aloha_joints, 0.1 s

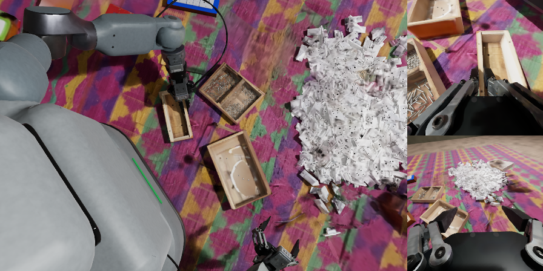R joints -121 53 45 115 30 -5 -11, 296 -333 230, 77 22 -60, 28 -96 1, 101. L joints 49 -56 14 -59 10 -30 66, 256 138 21, -27 -66 -70, -93 38 0, 10. Camera 206 -47 1233, 4 6 -100, 83 -55 0
[0.860, -0.969, 0.237, -1.035, 0.183, -0.527, 1.160, 0.10, -2.104, 0.931, 0.782, 2.001, 0.521, -0.082, -0.189, 1.00]

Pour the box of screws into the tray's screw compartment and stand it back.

[0.851, -0.967, 0.256, -1.029, 0.178, -0.528, 1.149, 0.00, -2.104, 0.931, 0.782, 2.001, 0.521, -0.082, -0.189, 1.00]
